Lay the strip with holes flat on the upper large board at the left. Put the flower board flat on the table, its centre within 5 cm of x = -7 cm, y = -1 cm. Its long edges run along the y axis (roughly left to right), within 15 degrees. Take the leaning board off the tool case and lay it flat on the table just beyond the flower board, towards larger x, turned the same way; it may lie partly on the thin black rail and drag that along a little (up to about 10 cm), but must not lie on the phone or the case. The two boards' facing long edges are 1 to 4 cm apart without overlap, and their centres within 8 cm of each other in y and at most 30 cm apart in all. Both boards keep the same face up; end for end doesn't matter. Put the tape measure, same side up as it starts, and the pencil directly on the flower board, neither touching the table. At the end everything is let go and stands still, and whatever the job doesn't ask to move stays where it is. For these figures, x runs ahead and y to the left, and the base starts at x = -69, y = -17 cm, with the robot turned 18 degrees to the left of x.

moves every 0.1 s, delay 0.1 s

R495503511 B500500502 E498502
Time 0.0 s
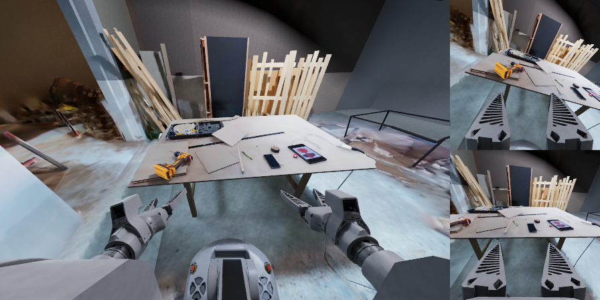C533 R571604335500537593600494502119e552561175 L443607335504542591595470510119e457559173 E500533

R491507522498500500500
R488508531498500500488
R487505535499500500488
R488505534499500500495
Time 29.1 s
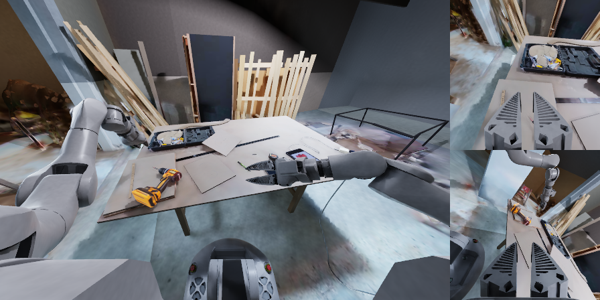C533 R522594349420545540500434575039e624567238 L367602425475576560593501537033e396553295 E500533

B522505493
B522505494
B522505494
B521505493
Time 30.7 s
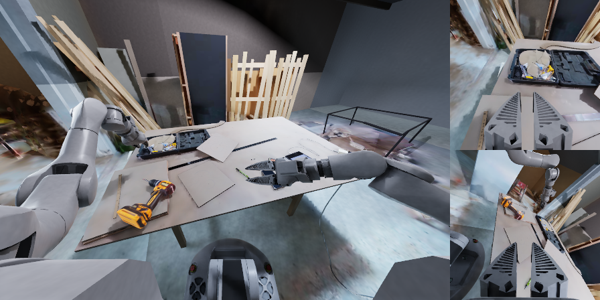C533 R527598352420545539499434575039e630572243 L371606426475576560593501538033e402557296 E500533

B521505493
B521505493
B522505493
B522505493
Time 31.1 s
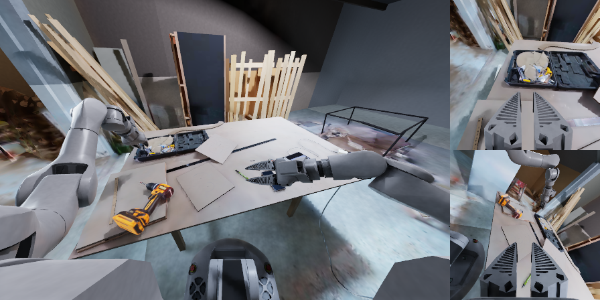C532 R521598346419545539499434575039e624571238 L365606421475576560592501538033e396557291 E500533

B522505493
B522505493
B522505494
B522505493
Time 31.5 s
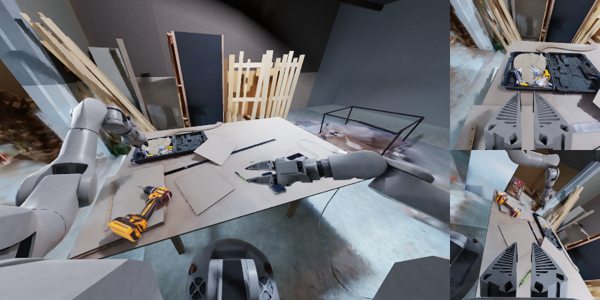C533 R523596349420545539500434575039e626569240 L368604425475576560593501537033e398555295 E500533

B522505493
B522505493
B522505493
B521505494
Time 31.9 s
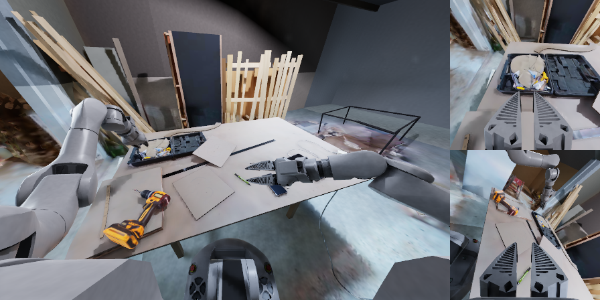C533 R523595349420545539500434575039e626568240 L368603424475576560593501538033e398554294 E500533

B521505494
B521505493
B522505493
B522505493
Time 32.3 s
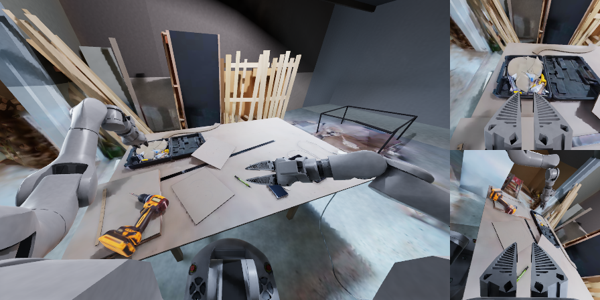C533 R526594350420545540501434575039e627567239 L371601427476576560593501536033e400553297 E500533

B522504493
B522504493
B522504493
B517503495
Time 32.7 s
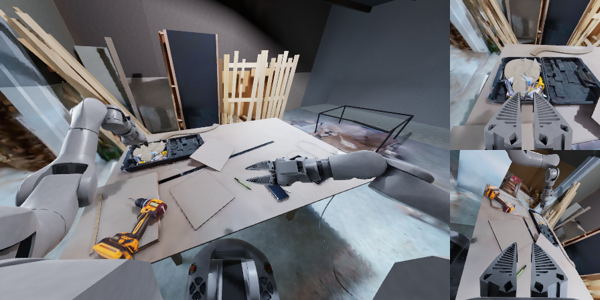C533 R524596351419545537498434575039e630570244 L367604423474576560592501540033e400555293 E500533

B512502497
B507501499
hold
hold
